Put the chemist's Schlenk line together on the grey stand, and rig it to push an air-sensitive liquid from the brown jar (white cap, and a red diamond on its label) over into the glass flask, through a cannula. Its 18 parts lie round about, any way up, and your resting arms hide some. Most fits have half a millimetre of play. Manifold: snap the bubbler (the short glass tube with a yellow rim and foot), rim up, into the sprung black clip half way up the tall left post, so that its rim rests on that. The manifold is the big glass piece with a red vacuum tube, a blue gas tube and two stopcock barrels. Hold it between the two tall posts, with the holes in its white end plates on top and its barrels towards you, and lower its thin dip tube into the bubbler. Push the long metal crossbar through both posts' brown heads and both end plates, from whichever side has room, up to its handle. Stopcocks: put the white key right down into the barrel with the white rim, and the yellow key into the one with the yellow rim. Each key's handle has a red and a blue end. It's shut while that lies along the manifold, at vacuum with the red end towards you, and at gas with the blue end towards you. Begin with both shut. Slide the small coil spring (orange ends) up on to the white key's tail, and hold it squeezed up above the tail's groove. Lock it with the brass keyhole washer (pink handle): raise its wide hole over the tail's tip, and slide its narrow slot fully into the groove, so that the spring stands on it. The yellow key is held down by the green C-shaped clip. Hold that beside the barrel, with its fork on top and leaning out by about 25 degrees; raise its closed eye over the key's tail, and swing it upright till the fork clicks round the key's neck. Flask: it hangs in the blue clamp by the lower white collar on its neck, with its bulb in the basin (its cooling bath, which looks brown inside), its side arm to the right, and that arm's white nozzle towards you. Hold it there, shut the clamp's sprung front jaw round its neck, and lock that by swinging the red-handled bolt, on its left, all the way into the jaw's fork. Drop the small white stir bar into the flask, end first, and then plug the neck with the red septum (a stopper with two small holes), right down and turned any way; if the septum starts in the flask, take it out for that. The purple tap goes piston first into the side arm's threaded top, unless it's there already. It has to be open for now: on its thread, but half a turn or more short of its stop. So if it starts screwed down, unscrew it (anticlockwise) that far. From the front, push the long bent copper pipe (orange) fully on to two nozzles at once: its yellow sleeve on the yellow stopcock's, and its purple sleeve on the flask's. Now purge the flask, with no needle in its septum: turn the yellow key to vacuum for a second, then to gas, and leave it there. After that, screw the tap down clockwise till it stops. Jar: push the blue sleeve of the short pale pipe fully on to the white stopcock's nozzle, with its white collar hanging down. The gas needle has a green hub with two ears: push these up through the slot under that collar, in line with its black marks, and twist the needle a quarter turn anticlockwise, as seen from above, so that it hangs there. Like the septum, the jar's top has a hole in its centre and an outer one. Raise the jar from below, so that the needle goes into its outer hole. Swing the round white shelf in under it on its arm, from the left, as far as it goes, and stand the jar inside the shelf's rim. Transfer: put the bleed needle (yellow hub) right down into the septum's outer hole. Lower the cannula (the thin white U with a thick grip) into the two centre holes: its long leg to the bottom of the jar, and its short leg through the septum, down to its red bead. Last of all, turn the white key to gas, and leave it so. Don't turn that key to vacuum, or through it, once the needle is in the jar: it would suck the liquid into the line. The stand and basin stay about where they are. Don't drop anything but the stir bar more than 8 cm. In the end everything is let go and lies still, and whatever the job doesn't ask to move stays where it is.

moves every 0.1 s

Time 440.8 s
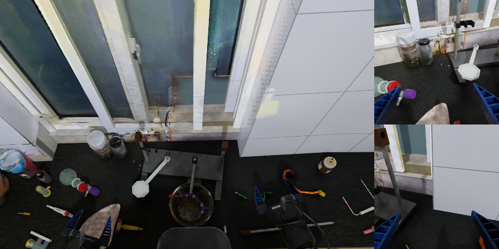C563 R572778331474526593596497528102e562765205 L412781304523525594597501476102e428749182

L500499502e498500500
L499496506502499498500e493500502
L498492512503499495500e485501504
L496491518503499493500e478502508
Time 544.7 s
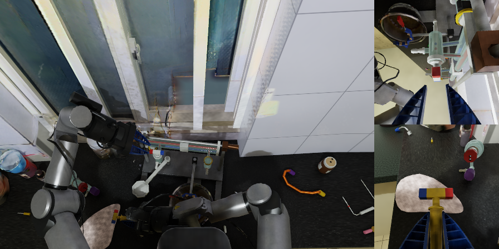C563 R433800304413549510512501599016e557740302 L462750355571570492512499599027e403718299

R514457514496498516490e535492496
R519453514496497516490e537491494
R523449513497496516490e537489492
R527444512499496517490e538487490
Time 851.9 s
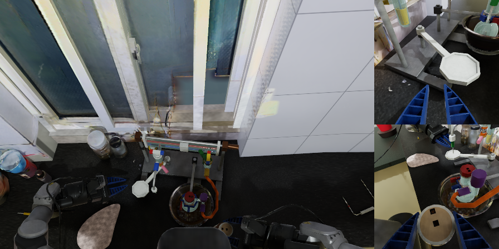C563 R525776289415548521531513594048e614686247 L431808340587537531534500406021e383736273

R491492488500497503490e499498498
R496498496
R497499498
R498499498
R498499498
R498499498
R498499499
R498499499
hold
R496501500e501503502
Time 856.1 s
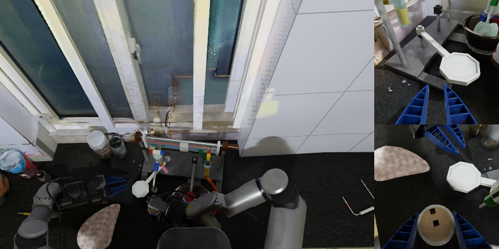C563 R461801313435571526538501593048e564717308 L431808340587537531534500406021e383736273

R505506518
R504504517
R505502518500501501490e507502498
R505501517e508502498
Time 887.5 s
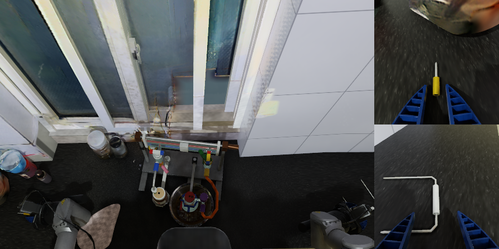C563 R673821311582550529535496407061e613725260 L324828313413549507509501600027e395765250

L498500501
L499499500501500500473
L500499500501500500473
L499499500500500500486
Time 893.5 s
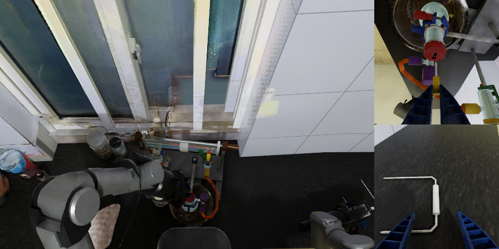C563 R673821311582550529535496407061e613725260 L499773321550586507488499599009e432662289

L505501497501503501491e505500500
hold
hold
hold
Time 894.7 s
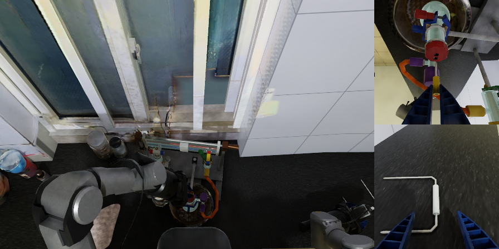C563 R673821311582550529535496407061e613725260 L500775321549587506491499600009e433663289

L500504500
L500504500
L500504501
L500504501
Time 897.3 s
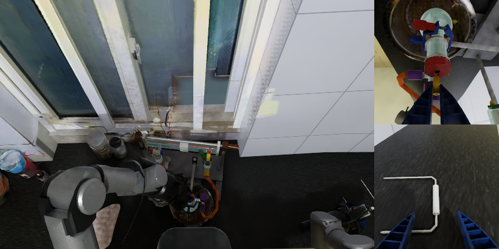C563 R673821311582550529535496407061e613725260 L500783320549587505491499600009e433669295

L500504501
L500504501
L500503501
L500504500
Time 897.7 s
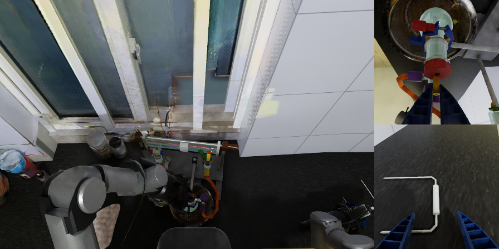C563 R673821311582550529535496407061e613725260 L500784320550587505491499600009e433670295

L500500500
L500500500
hold
hold
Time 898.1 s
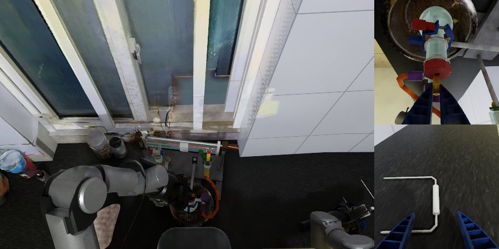C563 R673821311582550529535496407061e613725260 L501784320550587505491499600009e433670295

hold
L499500500500500500514
L499500500500500500511
L499500500500500500508
hold
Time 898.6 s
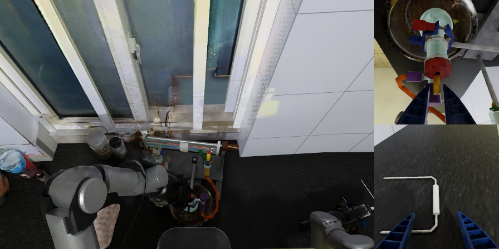C563 R673821311582550529535496407061e613725260 L501784320550587505491499600019e433669295

hold
hold
L494490501e496492493
L483471500e490476479
L482466500e489472474
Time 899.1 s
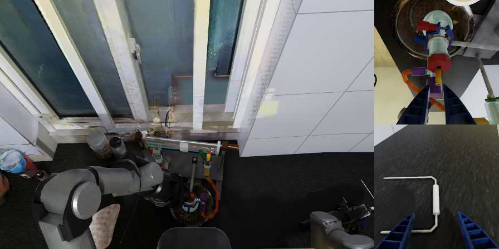C563 R673821311582550529535496407061e613725260 L496777320550587505492499600019e431665291

L491481501e495485485
L498495500
hold
hold
hold
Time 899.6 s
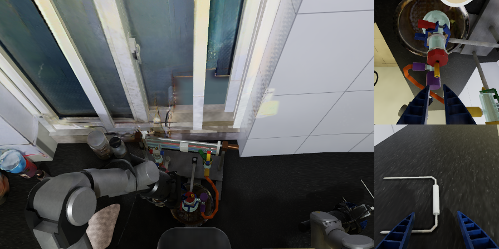C563 R673821311582550529535496407061e613725260 L495774320550587505491499600019e430662288

R500500500500500500470
R500500500500500500470
R500500500500500500482
hold
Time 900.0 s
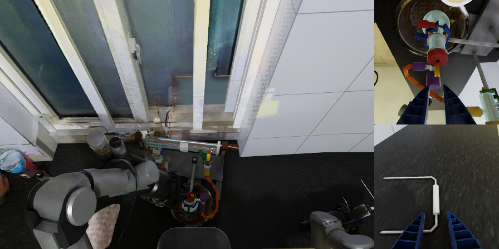C563 R673821311582550529535496407032e613725261 L495774320550587505491499600019e430662288

hold
hold
R504502501e499502500
R512507504e497509503
R520512507501500499500e494516505
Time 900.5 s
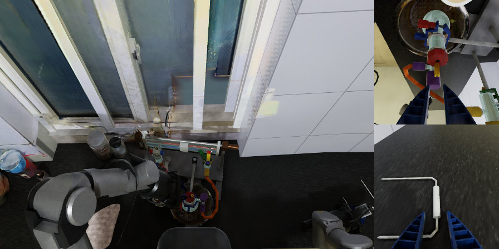C563 R675823312582550529536496407031e612726261 L495774320550587505491499600019e430662288

R524512508e491520507
R522510507e491519507
R516505504e493513505
R506502501e497506503
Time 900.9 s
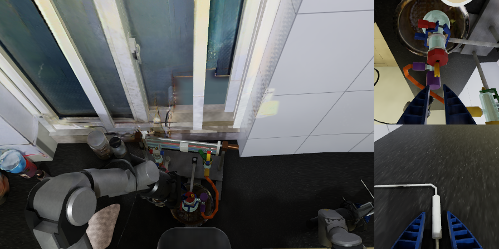C563 R683827314582549529535496407031e609733263 L495774320550587505491499600019e430662288

hold
hold
hold
hold
R502501501501500499500
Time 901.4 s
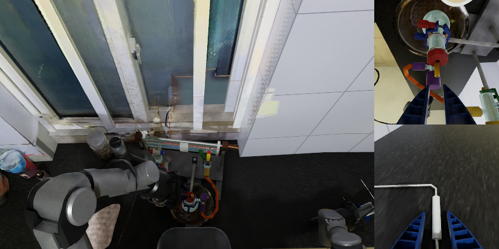C563 R683827315582549529536496407031e609733263 L495774320550587505491499600019e430662288

R504502502
R505503501
R506503501
R504502500
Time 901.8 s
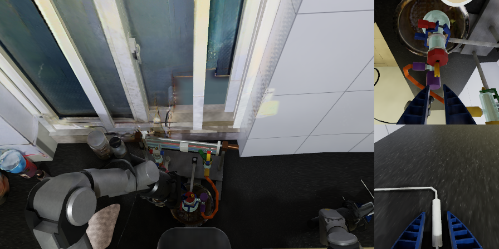C563 R685828315583548530535497406031e607736264 L495774320550587505491499600019e430662288

hold
R499501500499500499469
R499501500499500499469
R499501500500500500483
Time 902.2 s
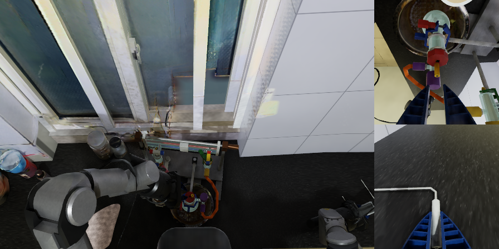C563 R685828316583547529535496406011e607736264 L495774320550587505491499600019e430662288

R500501499500500500490
R500501499500500500490
R500501499500500500490
R499486499
R499472499
R503465501
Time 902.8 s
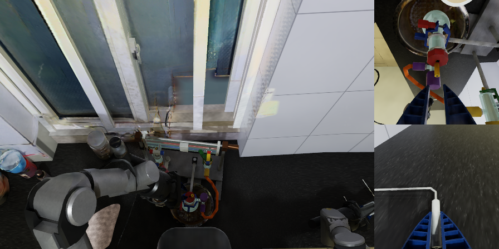C563 R685824314583548529535496406012e610731263 L495774320550587505491499600019e430662288

R502468504
R501482503
R502492503
R500497502
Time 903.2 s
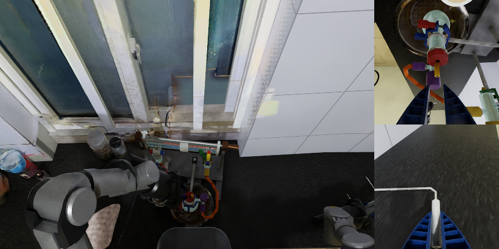C563 R685816315583548529535496406012e612724262 L495774320550587505491499600019e430662288

R501497502
R501497502
R502497501
R502497501
R502497501
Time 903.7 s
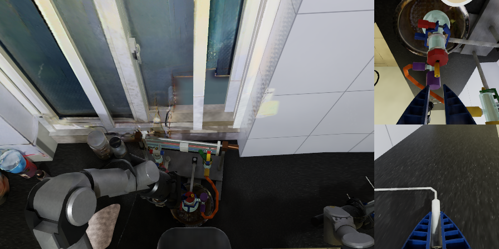C563 R685816315583548529535496406012e612724262 L495774320550587505491499600019e430662288

R501498501
hold
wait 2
L498496505500496499500e497498498
L490486519500485497500e488494491
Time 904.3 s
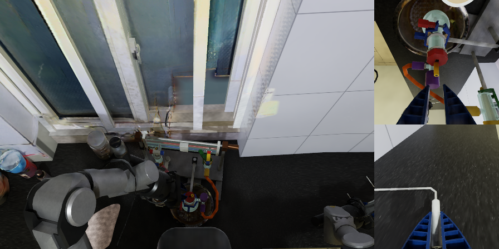C563 R685816315583547529535497406012e612724262 L494773321550586508486499599019e428661286

L479472536499470493500e475489483
L468461547498458488500e464487474
L457455548495451484500e456489468
L449456542491447479500e451494464
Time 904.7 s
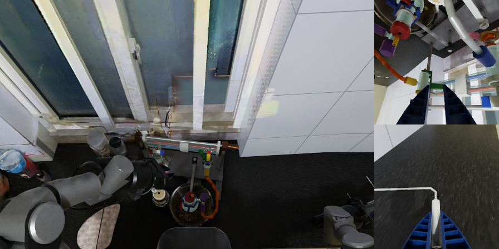C563 R685816315583547529535497406012e612724262 L479757339552577536430514570019e415657275

L448460533489447475500e450501463
L450470520486451473500e452508465
L458481508485457473500e457513469
L469491500485465476500e464516475
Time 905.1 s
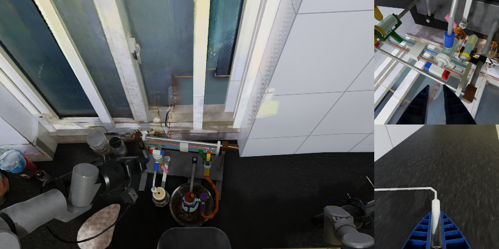C563 R685816315583547529535497406012e612724262 L460747345547568556414550512019e398659262

L481497496488476481500e473516482
L489499496491485487500e482512489
L496500498497494494500e493505495
hold
